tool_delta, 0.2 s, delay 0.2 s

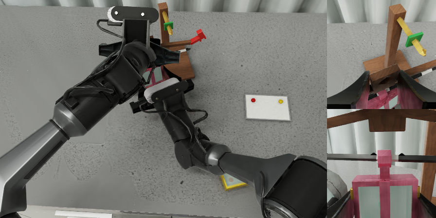R -54 611 411, -43 4 90, 90 4 42, 61. L -59 505 418, 11 62 78, 99 0 -14, 29. Camera 715, -4 88 47, 100 4 0

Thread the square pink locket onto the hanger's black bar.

R498502500500500500511 L500499500500500501471
